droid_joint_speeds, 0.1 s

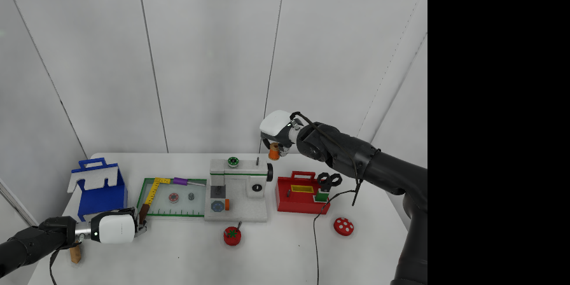R joints -91 -47 93 15 -9 6 23, 604 -180 252, 0 0 -100, 76 65 0, 30, tips -60 127 173, -54 180 166, -41 122 106, -58 127 97, -85 124 93. L joints -50 61 -92 25 84 8 59, 471 268 58, 76 -14 -64, -18 -98 0, 46, tips -5 119 188, -5 185 181, 5 124 115, 24 130 113, 45 130 116. Camera 9 5 828, 74 1 -67, 0 -100 -1

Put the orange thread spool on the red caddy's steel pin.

[0.08, -0.31, 0.03, -0.08, -0.01, -0.21, -0.05, 1.00, 0.000, 0.000, 0.000, 0.000, 0.000, 0.000, 0.000, 0.000, 0.000, 0.000, 0.000, 0.000, 0.000, 0.000, 0.000, 0.00, 0.00, 0.00, 0.00, 0.00, 0.00, 0.00, 0.53, 0.000, 0.000, 0.000, 0.000, 0.000, 0.000, 0.000, 0.000, 0.000, 0.000, 0.000, 0.000, 0.000, 0.000, 0.000]
